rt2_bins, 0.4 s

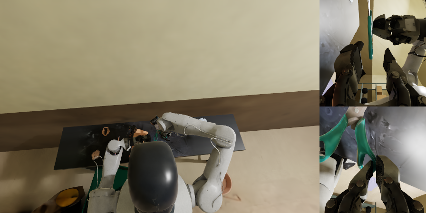R 379 -96 132, -1 0 -100, 57 -82 0, 5. L 369 26 131, 20 -98 0, 3 1 100, 30. Camera 51 -32 1182, 47 -3 -88, -8 -100 -1

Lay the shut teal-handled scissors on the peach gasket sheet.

0 128 133 131 127 127 126 255 128 127 128 128 128 128 195
